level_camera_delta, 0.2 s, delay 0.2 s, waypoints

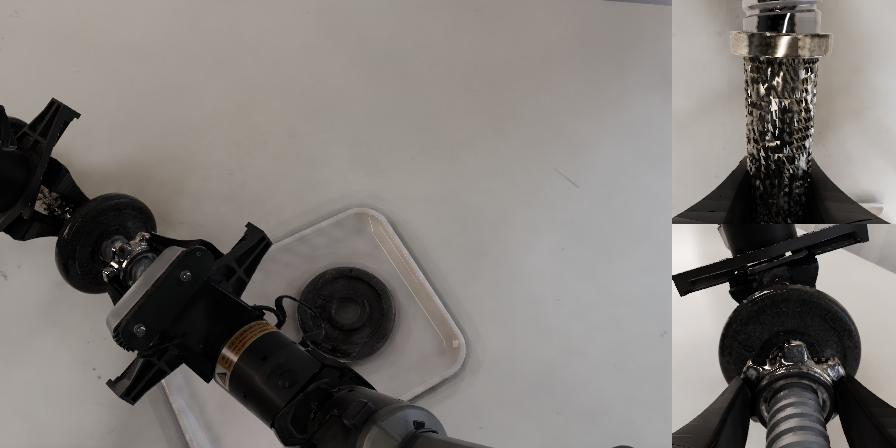R -162 543 256, -72 28 63, 63 -13 77, 46. L -245 584 333, 43 89 11, 53 -35 77, 23. Camera 647, 0 88 48, 100 0 0

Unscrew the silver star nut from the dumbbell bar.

R500500498587468425489 L500501501501501501477
